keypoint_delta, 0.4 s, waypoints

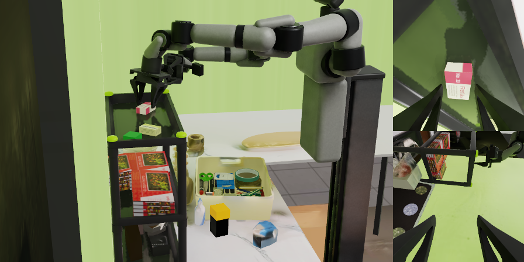R -103 573 2069, -26 11 -96, 2 -99 -12, 58. L -145 538 1649, -16 98 -11, 90 10 -43, 44. Camera 1003, 0 35 94, 100 0 0

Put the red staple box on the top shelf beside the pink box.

R500500500500504501500496499 L504476503504500498495499501
